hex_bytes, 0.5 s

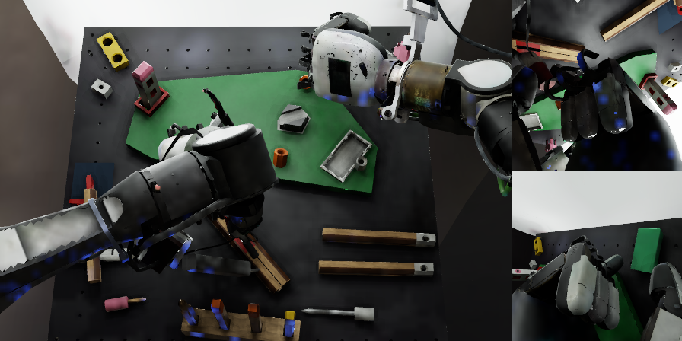R 110 803 496, 2 95 30, 99 2 -15, 36, tips 40 102 67, 43 40 73, 23 74 2, 36 73 -13, 47 71 -29. L -52 784 253, 44 87 -21, -57 45 68, 16, tips 35 -92 74, 32 -48 77, 25 -73 17, 41 -70 5, 56 -67 -8. Camera 854, -3 93 37, 100 3 0

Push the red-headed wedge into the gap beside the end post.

81581183480988476E8EA800800800800800800800800800800800800800800800800800800800800800FFF800800800800800800800800800800800800800800800
